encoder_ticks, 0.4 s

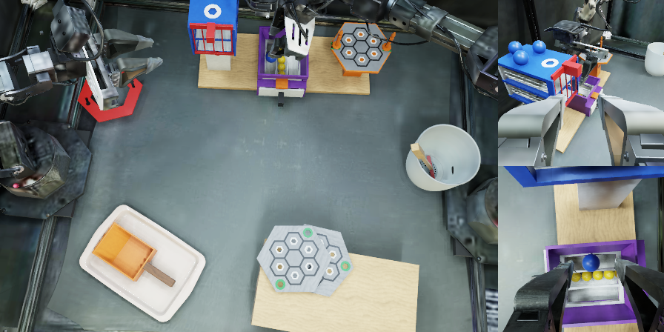R joints -38 28 -12 23 52 -49, 293 15 108, -1 49 -87, 100 2 0, 41. L joints 30 -55 61 9 8 -9, 151 214 270, 49 -83 -27, -86 -51 0, 29. Camera -225 24 916, 29 2 -96, 10 -99 1
1617,2361,1909,2310,2637,1485,41,2386,1424,2747,2146,2140,1949,29

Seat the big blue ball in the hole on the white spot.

1618,2376,1929,2321,2604,1471,40,2386,1424,2747,2146,2140,1949,30
